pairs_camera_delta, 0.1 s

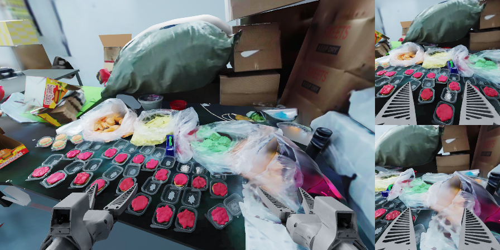R 299 213 490, 3 -20 98, 100 1 -3, 119. L -233 202 491, 1 -22 98, 100 1 -1, 119. Base. Camera 659, 0 -84 -54

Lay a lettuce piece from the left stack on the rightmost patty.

R: position x=+0 y=+0 z=+0 | L: position x=+0 y=+0 z=+0 grip=-1 | base forward=+10 left=+2 turn_left=+0.0
